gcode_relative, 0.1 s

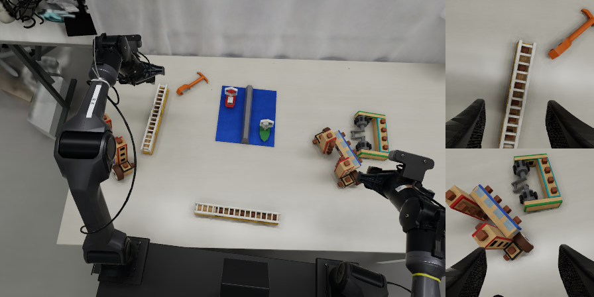R 249 -351 230, 63 -11 -77, -17 -99 0, 62. L 488 319 178, 30 -5 -95, 11 -99 9, 52. Camera -38 35 950, 39 3 -92, 11 -99 2

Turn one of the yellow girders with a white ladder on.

T1 G91 G1 X0.0 Y0.0 Z0.0 A0.0 B0.0 C0.0 S62.8
T2 G91 G1 X-4.4 Y-2.6 Z-12.3 A0.5 B1.6 C-1.2 S51.9
